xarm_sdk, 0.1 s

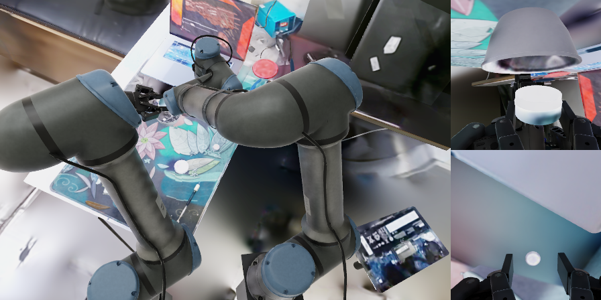R 619 -58 23, 2 1 -100, 0 -100 -1, 47. L 602 87 98, 22 -90 -37, 98 21 6, 46. Camera -91 1 1000, 47 -10 -87, -11 -99 5
right.set_servo_cartesian([618.7, -57.6, 22.7, -179.2, -1.0, 0.2])
right.set_gripper_position(460)
left.set_servo_cartesian([602.2, 86.6, 98.2, 170.5, 67.7, 93.5])
left.set_gripper_position(444)

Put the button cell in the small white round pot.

right.set_servo_cartesian([618.8, -57.5, 22.8, -179.2, -1.0, 0.2])
right.set_gripper_position(468)
left.set_servo_cartesian([602.6, 86.4, 99.2, 174.6, 67.8, 97.9])
left.set_gripper_position(61)
